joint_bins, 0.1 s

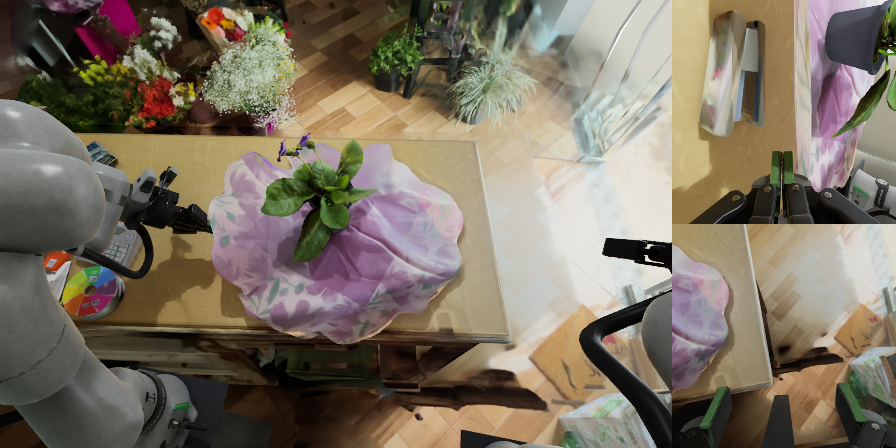R joints -3 -63 -7 -159 -4 126 -4, 351 -442 411, 49 -1 -87, 0 -100 1, 85. L joints -28 16 49 -145 -71 112 67, 418 373 99, 16 -75 -64, 13 -62 77, 0. Camera 11 -18 976, 47 9 -88, 18 -98 0

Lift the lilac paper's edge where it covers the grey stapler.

128 128 128 128 128 128 128 254 128 124 126 127 125 124 127 0
